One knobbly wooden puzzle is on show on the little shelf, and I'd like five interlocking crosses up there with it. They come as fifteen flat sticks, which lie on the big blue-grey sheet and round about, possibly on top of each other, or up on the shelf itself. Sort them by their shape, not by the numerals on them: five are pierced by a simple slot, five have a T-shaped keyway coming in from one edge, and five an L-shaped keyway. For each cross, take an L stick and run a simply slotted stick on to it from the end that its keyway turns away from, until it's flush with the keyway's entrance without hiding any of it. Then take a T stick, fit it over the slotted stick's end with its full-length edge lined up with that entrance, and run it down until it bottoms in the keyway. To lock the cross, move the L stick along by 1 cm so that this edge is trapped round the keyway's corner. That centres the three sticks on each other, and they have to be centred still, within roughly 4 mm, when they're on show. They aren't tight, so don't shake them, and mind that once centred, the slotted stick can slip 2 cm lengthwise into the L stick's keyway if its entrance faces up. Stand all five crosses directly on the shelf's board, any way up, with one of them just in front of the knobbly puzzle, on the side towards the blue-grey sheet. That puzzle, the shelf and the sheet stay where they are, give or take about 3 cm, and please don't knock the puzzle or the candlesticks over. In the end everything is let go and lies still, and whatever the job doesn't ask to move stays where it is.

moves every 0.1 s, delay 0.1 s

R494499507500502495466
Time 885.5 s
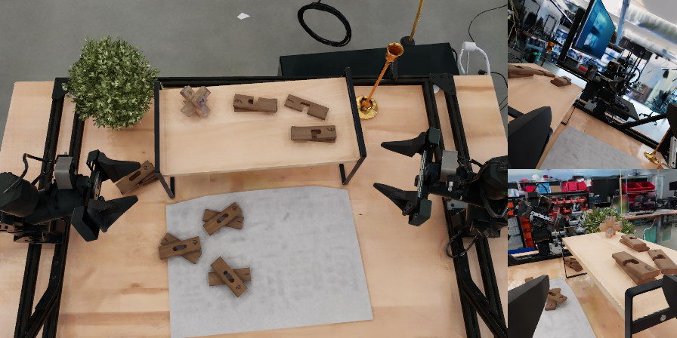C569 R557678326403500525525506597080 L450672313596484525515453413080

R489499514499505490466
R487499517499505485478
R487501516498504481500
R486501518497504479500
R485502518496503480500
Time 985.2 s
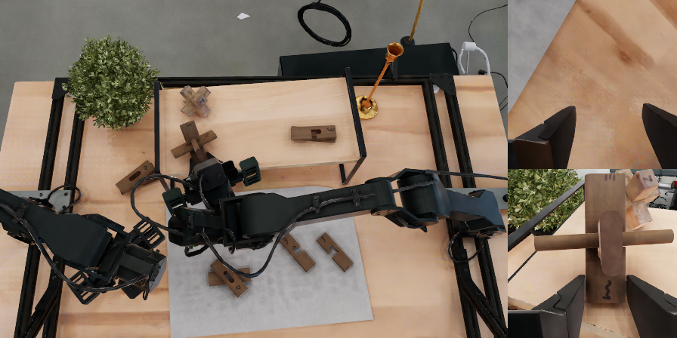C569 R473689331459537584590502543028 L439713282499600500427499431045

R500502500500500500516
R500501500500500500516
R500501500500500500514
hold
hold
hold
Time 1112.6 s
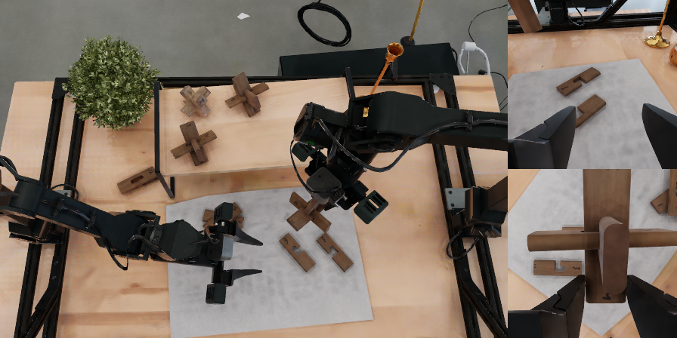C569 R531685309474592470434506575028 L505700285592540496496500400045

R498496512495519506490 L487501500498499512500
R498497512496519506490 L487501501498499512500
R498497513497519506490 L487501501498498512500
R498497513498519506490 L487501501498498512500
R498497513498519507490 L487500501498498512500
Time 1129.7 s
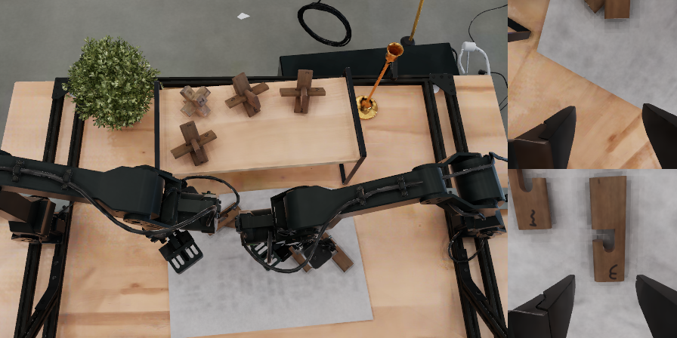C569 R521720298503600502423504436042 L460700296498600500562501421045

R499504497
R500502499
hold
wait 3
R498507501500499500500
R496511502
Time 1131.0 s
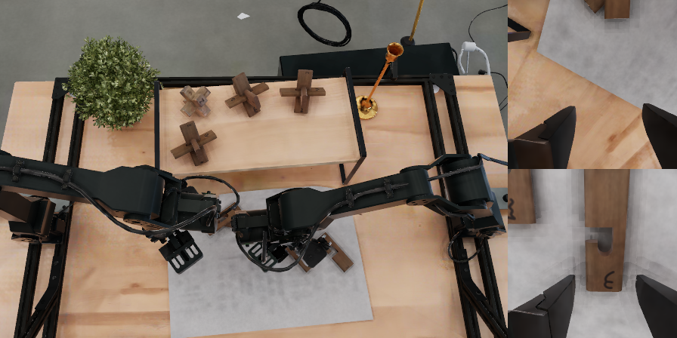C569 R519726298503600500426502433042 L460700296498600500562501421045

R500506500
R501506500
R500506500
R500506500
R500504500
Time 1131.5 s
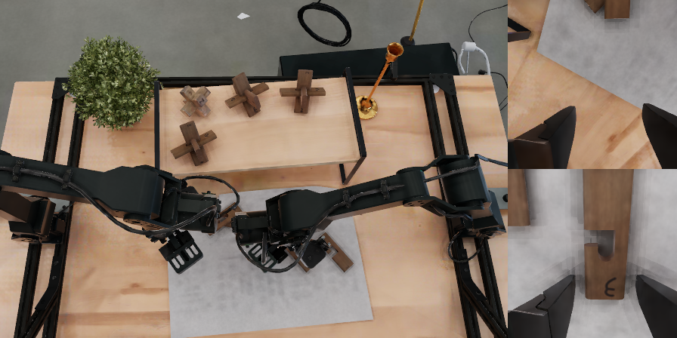C569 R519728298503600500426502433042 L460700296498600500562501421045

R501502500500500499460
R501502500500500499460
R500501500500500500471
R500500500501500500473
R501501500501500499473
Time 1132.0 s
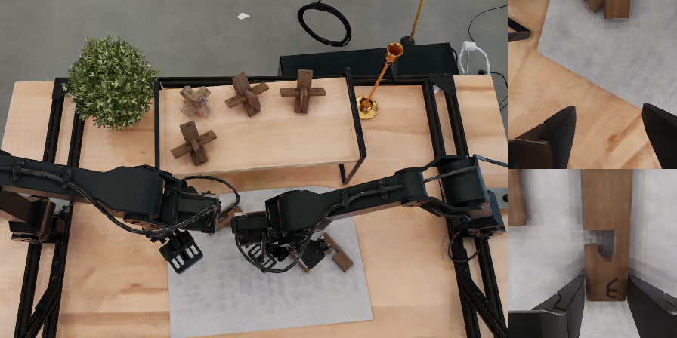C569 R519729298503600500426502433028 L460700296498600500562501421045

R501501500500500500473
hold
hold
hold
hold
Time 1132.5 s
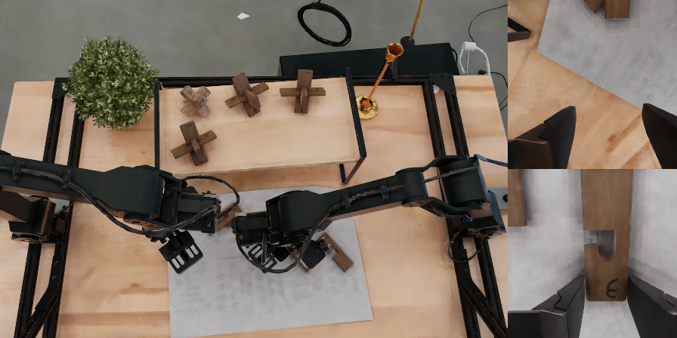C569 R519729298503600500426502433028 L460700296498600500562501421045

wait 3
R500494500 L501501499
R500488500 L501502498
R499486500 L501501497500501500500
R498484499500507502490 L502502496
R499484499500513503490 L502503495500502501500
R499488500500511503490 L502501496
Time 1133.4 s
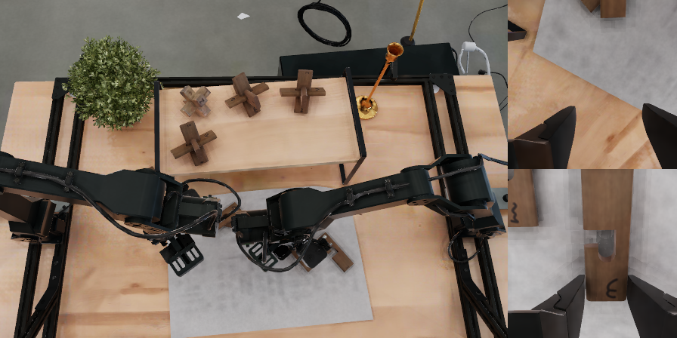C569 R520724298503600500423503437028 L461701295498600500561501421045

R500490499500512502490 L502502496500502500500
R502489499499516502490 L503503495
R504486499499519502490 L504505492500503500500
R504485500499519503490 L505505492500503500500
R504485500499518503490 L506506492500503500500
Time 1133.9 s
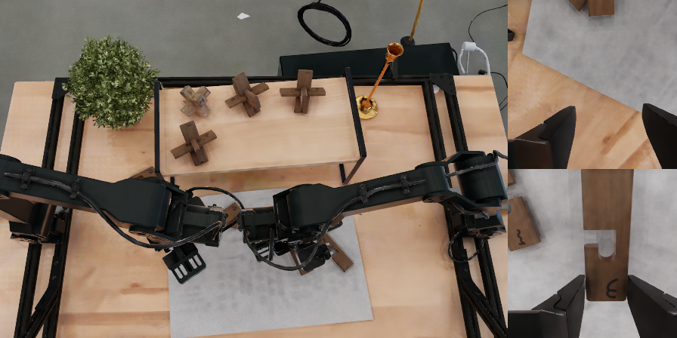C569 R521719298500600500408500460028 L462703292498600500558501419045

R505485500499519503490 L507507492
R503489500499512502490 L505505495500501500500
R504490500499511501490 L506505496500502500500
R504487500499513502490 L508508497
R503489500499512502490 L507507497
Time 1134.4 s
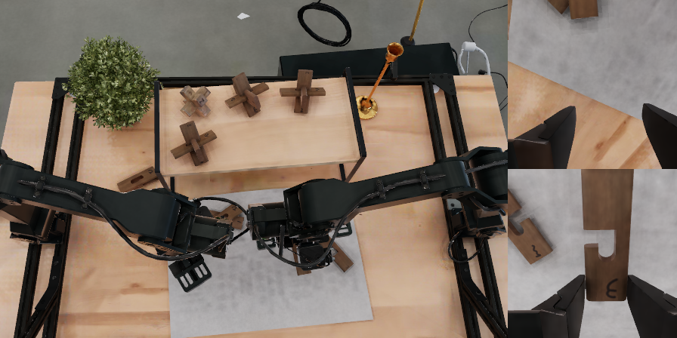C569 R523713298497600499401497484028 L465706289497600500556501417045

R503489500499512502490 L508507499
R506488500499514502490 L509508501
R505489500499512501490 L507507502
R504488500499512501490 L508506503500499500500
R505486500499514502490 L509508504
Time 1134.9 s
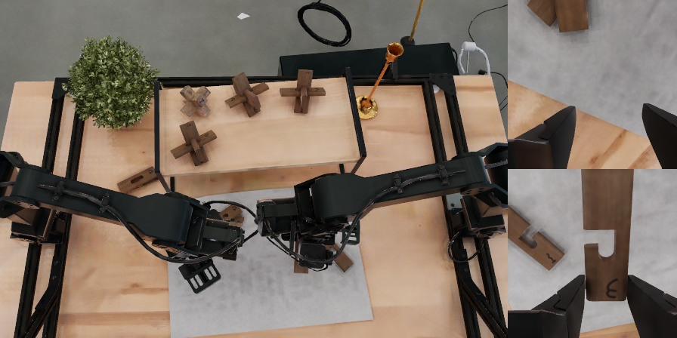C569 R526708298495600499400495507028 L469710289497600500556501417045

R504488500499512502490 L507507504
R504489500498512501490 L507506505500499500500
R505487500498514501490 L509506506500497500500
R504488500499512502490 L508505505
R504488499499513502490 L506505505
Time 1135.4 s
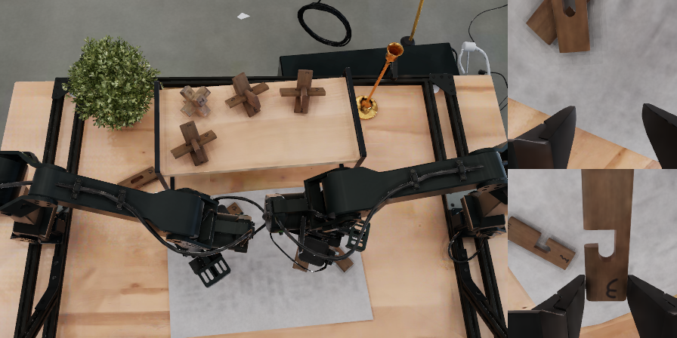C569 R528703299494600499405494530028 L473713292497600500558502418045

R505487500498514501490 L507505505500498500500
R504489500498512501490 L506505504
R503489500499511501490 L506504504
R503489500499512501490 L505504504500499500500
R503488500499512501490 L505503504
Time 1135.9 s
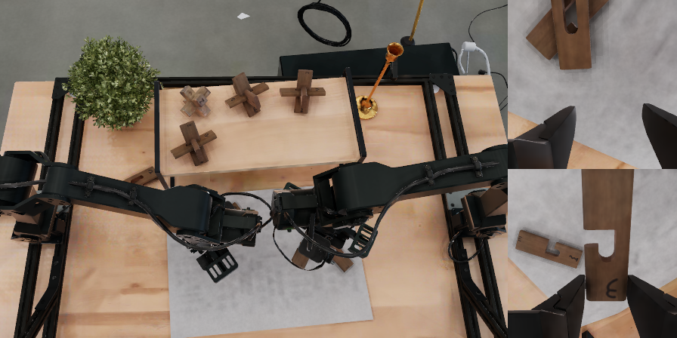C569 R531699299493600498413494549028 L475716294497600500560502420045

R502489499498512501490 L505502503
R502490499499511500490 L505502502500499500500
R502490499499511500490 L504503501
R502492500499509501490 L503503501
R501493500499508501490 L502502501
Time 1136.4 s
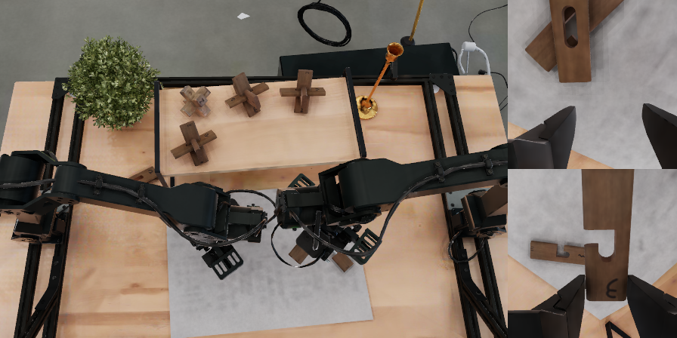C569 R532694299493600499424496565028 L477717295497600500561501421045

R501493500499508501490 L503501501500499500500
R500493500499508501490 L502501501
R500493500499508501490 L503501501
R500493499499507500490 L502501501
R500494499500505500490 L502501501
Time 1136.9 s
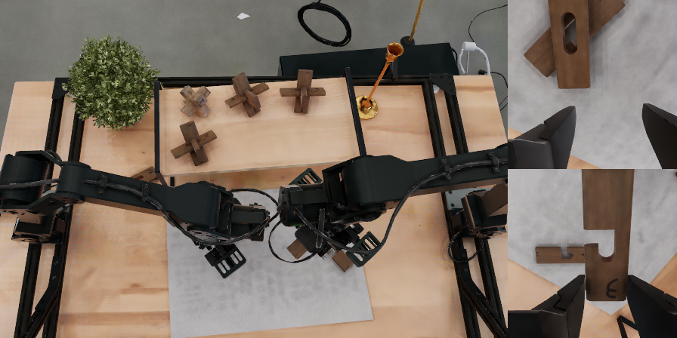C569 R533692299493600499434496575028 L478718296497600500562501421045

R500493499500503500490 L502501500
R499494499500503500490
R499493499499503500490 L501501500
R499494500500503500490 L502501500
R499493499500503500490 L502501500
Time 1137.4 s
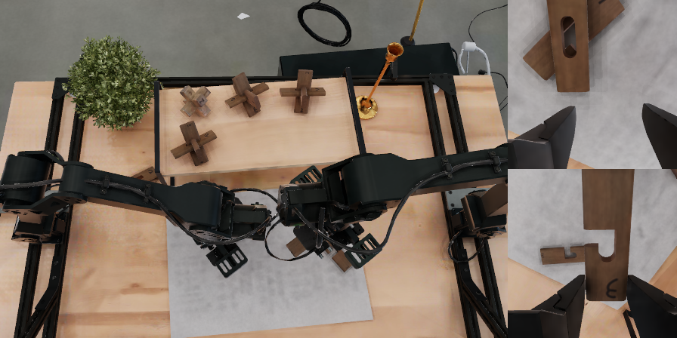C569 R533689298494600499438497579028 L479718296497600500562502422045

R499493499500503500490 L502501501
R499495499
R499497500
R499498500
R500498500
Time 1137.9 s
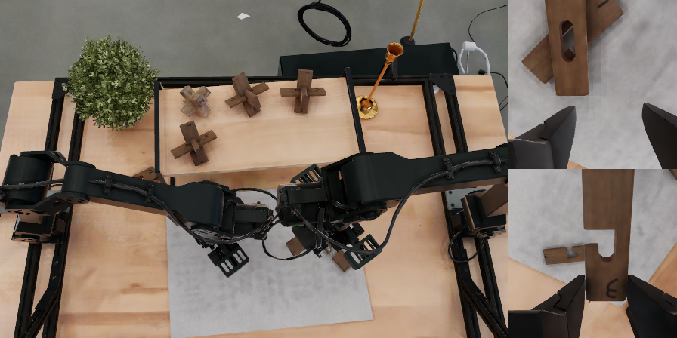C569 R533688298494600499441498581028 L480718297497600500562501422045

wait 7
L498506501
L496511502
L496512502
L498508502
L499504505
L499502508
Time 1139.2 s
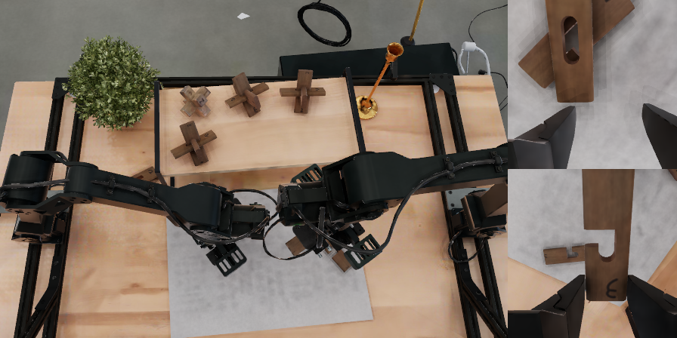C569 R533687298494600499441498581028 L478722297497600500562501421045

L499501509
L499501509
L500500508
L500500507
L500500506
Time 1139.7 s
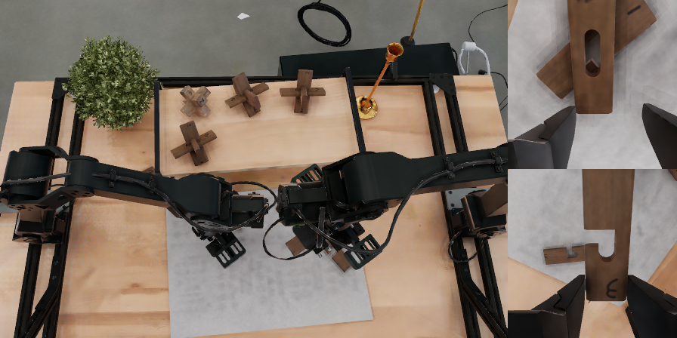C569 R533687298494600499441498581028 L478723301497600499562501421045

L500500505
L499500505
L499500505
L500500505
L500502503
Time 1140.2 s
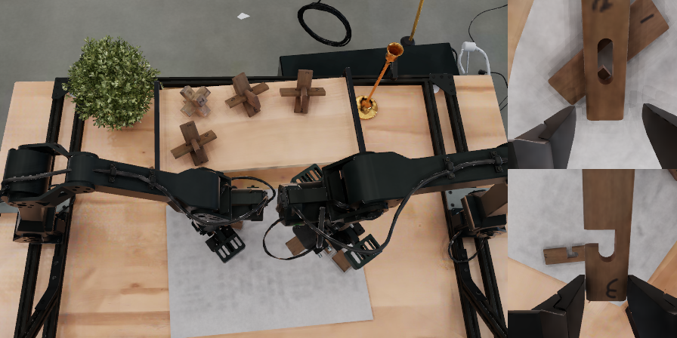C569 R533687298494600499441498581028 L477723304497600499562501421045

L500503500
L500505500
L500505500
L500505500
L500505500
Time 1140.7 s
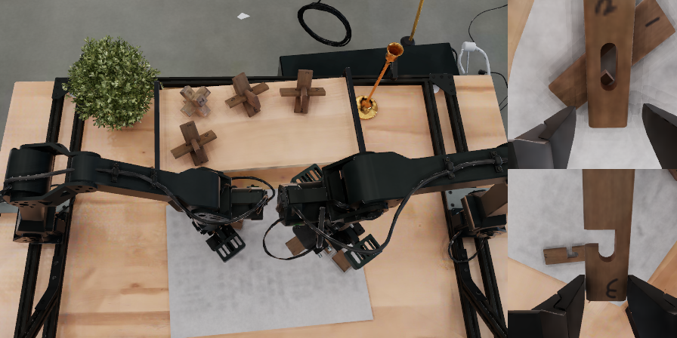C569 R533687298494600499441498581028 L478725304497600499562501421045

L499503500
L499501500500500500460
L500500500500500500460
L500500500500500499468
L501500500500500499473
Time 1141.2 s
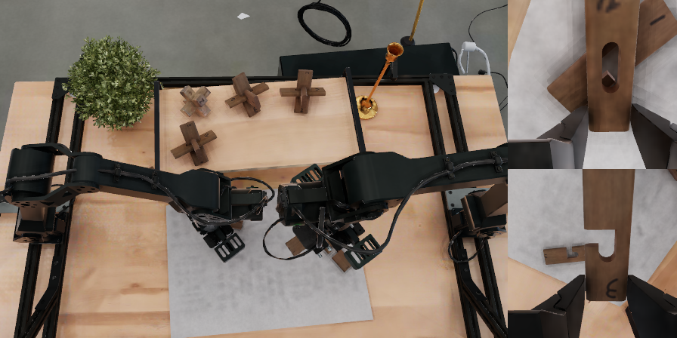C569 R533687298494600499441498581028 L477726304497600499562501421028

L500500500500500500473
L500500500500500500473
hold
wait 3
L500494498
L500488497
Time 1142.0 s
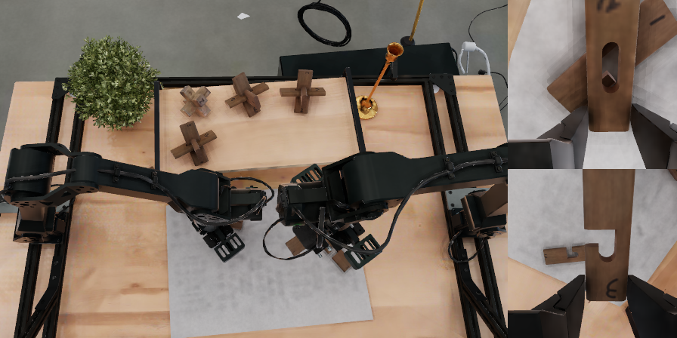C569 R533687298494600499441498581028 L477726304498600499562501421028

L501490498
L501495494
L502498488
L502498485
L501497485
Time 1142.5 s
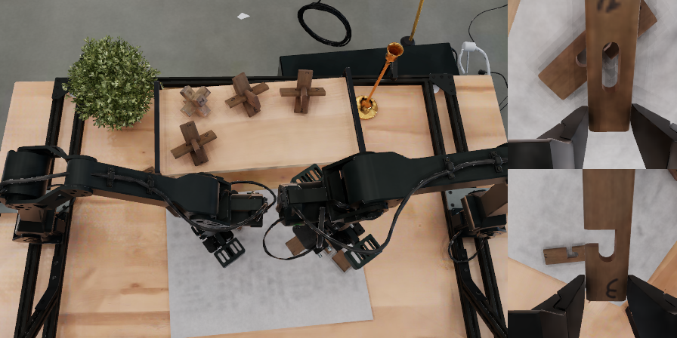C569 R533687298494600499441498581028 L478723301498600500561501421028

L501498485
L502498488
L506496491500498496490
L509493493500497492490
L510491492500497489490
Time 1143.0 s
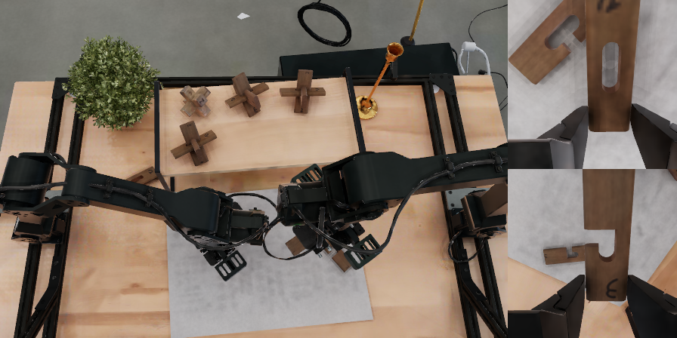C569 R533687298494600499441498581028 L479722295501600500562500422028

L507494494500498492490
L507494495499496490490
L510492495498493485490
L507494496499495489490
L507494496498495489490
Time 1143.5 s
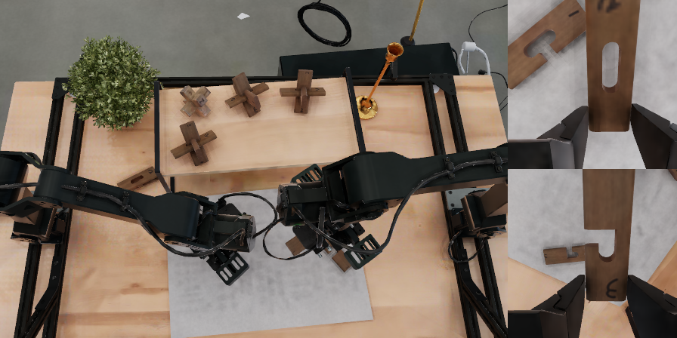C569 R533687298494600499441498581028 L484718292521598500567486427028

L509492495498494486490
L508493495498495488490
L508493496497495488490
R500500500500501500490 L509491496496494486490
L508492496497495489490
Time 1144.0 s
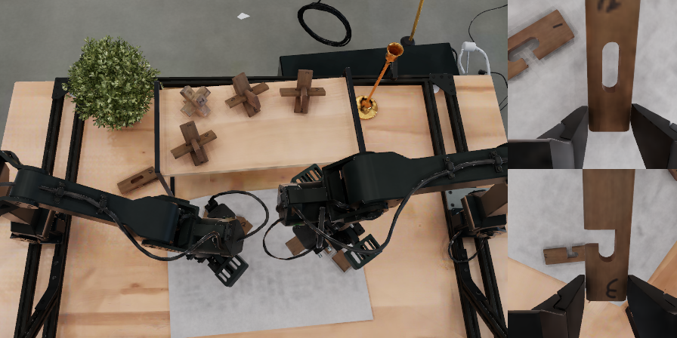C569 R533687298494600499441498581028 L487715290540592501568471433028

L509492496496495489490
L510491495495494486490
L508492496496495489490
L508491496495495489490
L510490496494495487490
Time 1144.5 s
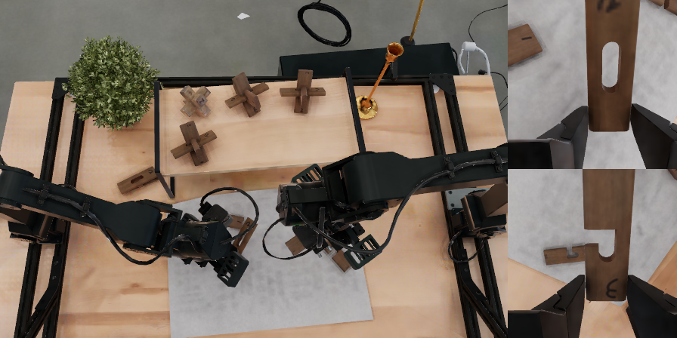C569 R533687298494600499442498581028 L492712288558582500567453442028

L508492497495495489490
L508491496494495489490
L509490496493495487490
L508492496494496489490
L508491496493496489490
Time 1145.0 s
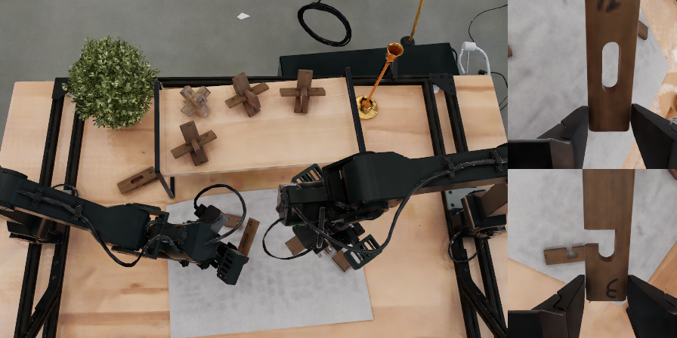C569 R533687298494600499442498581028 L496707286574568499559435453028

L509490496492495488490
L507492497494496490490
L508491496493496489490
L509491495491496488490
L508492497493497490490
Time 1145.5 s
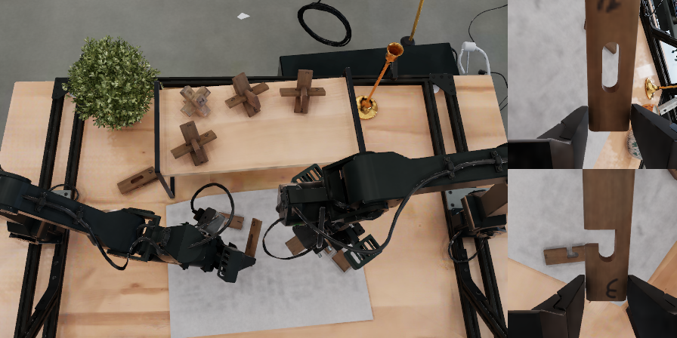C569 R533687298494600499442498581028 L500703285585552498548420464028

L507491497493497490490
L508492496492497489490
L507492497492497490490
L507493497493498491490
L507493497493498491490
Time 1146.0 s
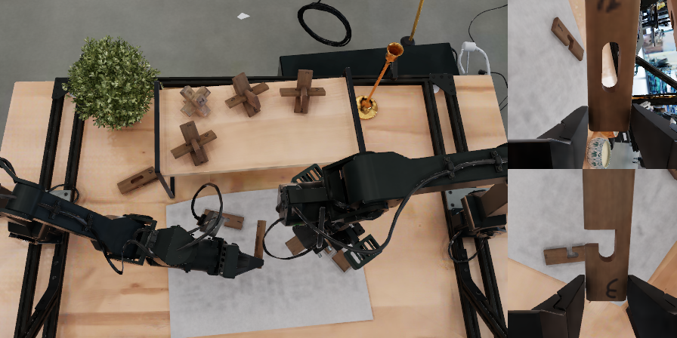C569 R533687298494600499442498581028 L505699283594535497534409478028

L506493496492498491490
L504495497494498494490
L504496498495499494490
L505495498495499494490
L505495498494499494490
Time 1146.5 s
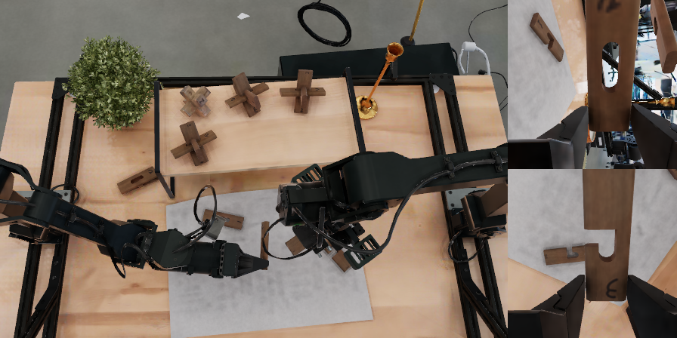C569 R533687298494600499442498581028 L507697282597522498522403488028

L504495497494499494490
L504495498495499495490
L503497499497499497490
L503497499498500498490
L503497498498500498490
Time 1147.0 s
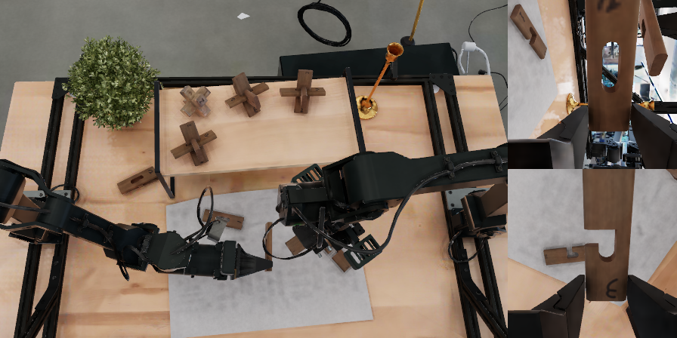C569 R533687298494600499442498581028 L509695281599514498514401496028

L503496498498500498490
L504496499498500498490
L504496498499500498490
L504496498498500498490
L504496498498499497490
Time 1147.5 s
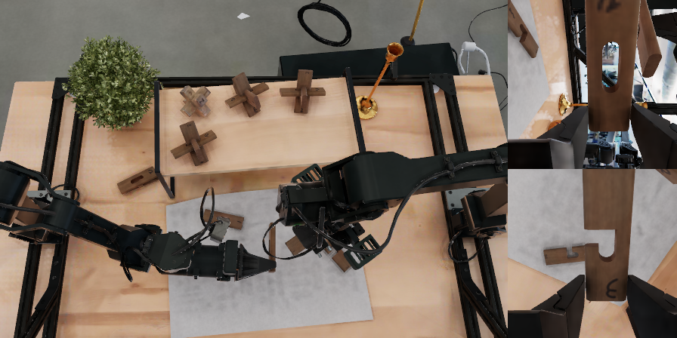C569 R533687298494600499442498581028 L511693280599511498511401498028

L503497498498499498490
L503496498498500498490
L503497498
L502499500
hold
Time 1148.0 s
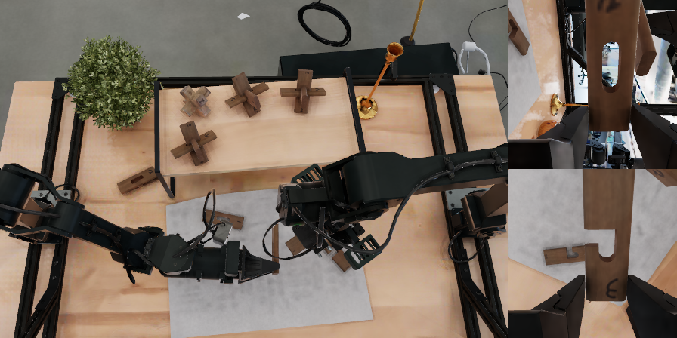C569 R533687298494600499442498581028 L512692280600508498508400501028

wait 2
R499502500
R499504500
R499505500499500500490
R498506500
R498506500
R499505500
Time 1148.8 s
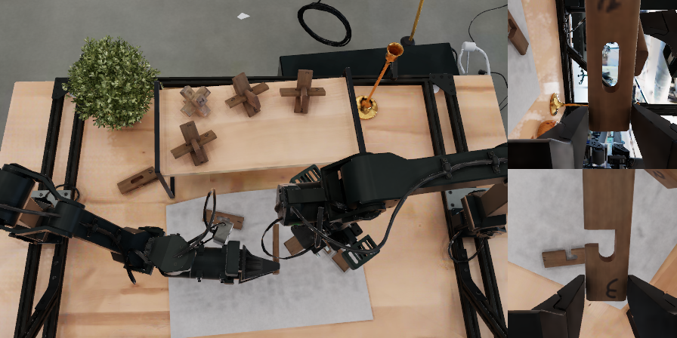C569 R532689298494600498442498581028 L512692280600508498508400501028

R499505500
R499505500499500500490
R499506500
R499506499
R499505499
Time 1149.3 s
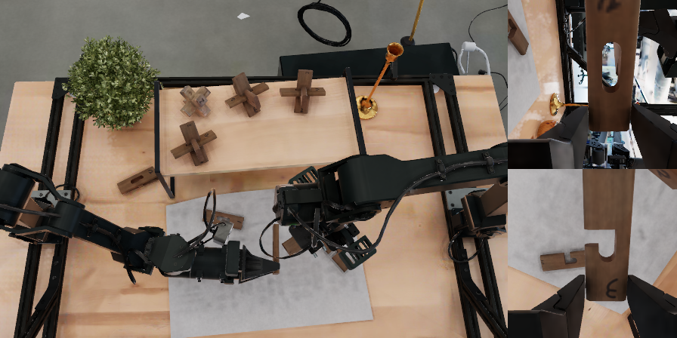C569 R532692298494600497442498581028 L512692280600508498508400501028

R498504500499500500490
R499505500
R498505500
R499504500
R498502500
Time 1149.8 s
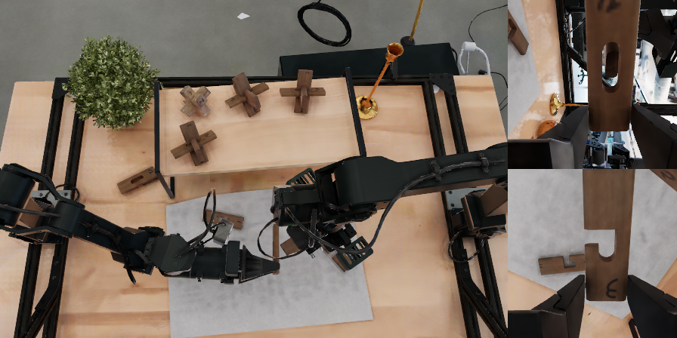C569 R531694298494600497442499581028 L512692280600508498508400501028

hold
R497500500
R497500501
R497500501
R497499501
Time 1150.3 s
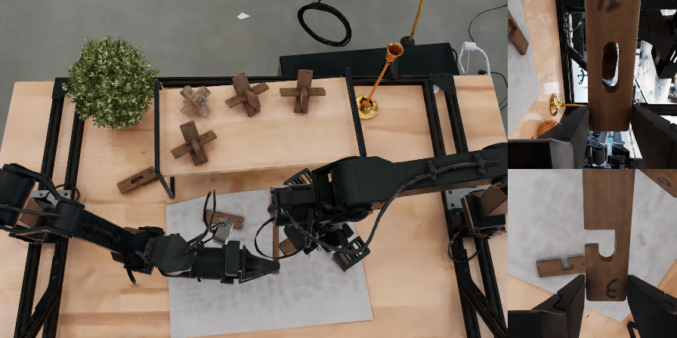C569 R530694298494600497442499581028 L512692280600508498508400501028

R498499499499503500490
R500500496499507500490
R501500495499510500490
R501500496499511500490
R501500497499506500490
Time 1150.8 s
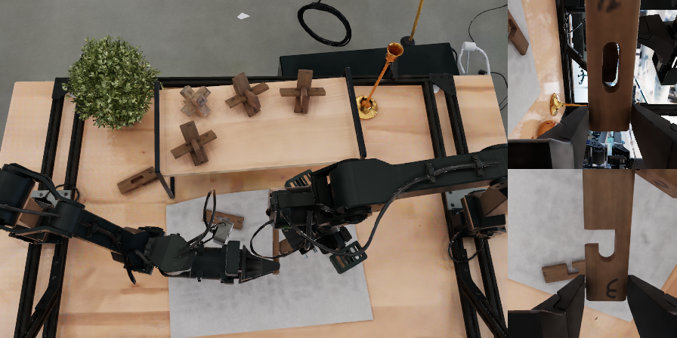C569 R530694297494600496450500587028 L512692280600508498508400501028

R501500497499506500490
R501500496499508500490
R501500495499509500490
R501500495499509500490
R500500497500506499490
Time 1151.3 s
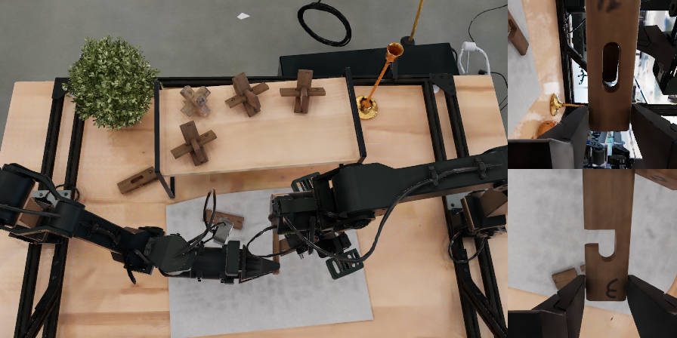C569 R530694295493600496462501592028 L513692280600508498508400501028

R500499497500507499490
R500499496499508500490
R500500495499508500490
R500500495499508500490
R500499495500508500490
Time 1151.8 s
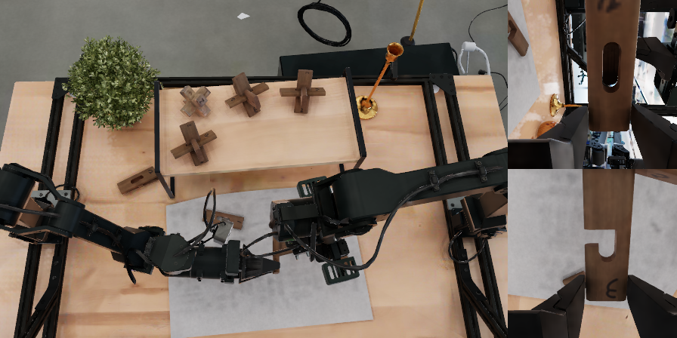C569 R531694293494600496474502596028 L513692280600508498508400501028

R499499495500508500490
R498500495499507500490
R499500495499507500490
R499499495499508500490
R499500495499508500490
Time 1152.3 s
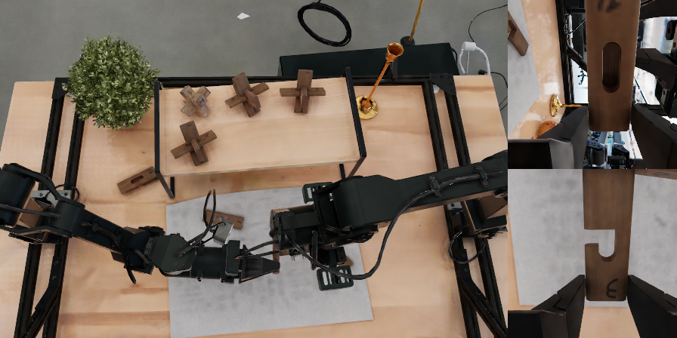C569 R530694290493600496486503599028 L513692280600508498508400501028

R499500497500506500490
R498500497500504500490
R496499497500504500490
R496499497499504500490
R496499497499504500490
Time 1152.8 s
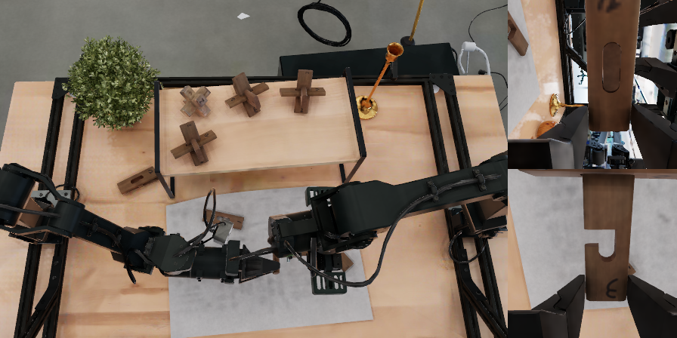C569 R529694289493600497496503600028 L513692280600508498508400501028

R496500498
R495500498
R495500499
R495499499
R497500499
